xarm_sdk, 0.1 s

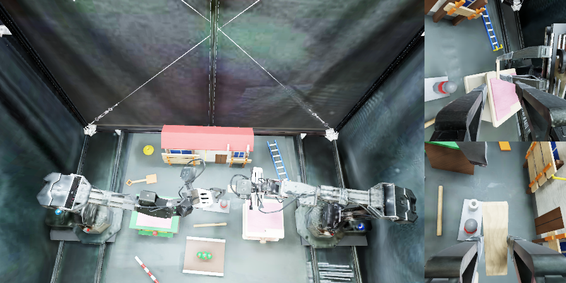R 87 -111 194, 20 62 -76, 97 -3 23, 25. L 63 -36 240, 45 -73 -51, -17 -63 76, 34. Camera -216 4 1238, 43 -1 -90, 2 -100 2
right.set_servo_cartesian([87.3, -111.0, 194.4, 163.0, -37.4, 98.5])
right.set_gripper_position(332)
left.set_servo_cartesian([63.3, -35.5, 240.3, 123.7, -24.0, 16.5])
left.set_gripper_position(445)

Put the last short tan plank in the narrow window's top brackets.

right.set_servo_cartesian([88.4, -108.0, 199.5, 162.8, -38.5, 98.4])
right.set_gripper_position(255)
left.set_servo_cartesian([63.4, -35.4, 240.3, 123.8, -24.0, 16.6])
left.set_gripper_position(439)
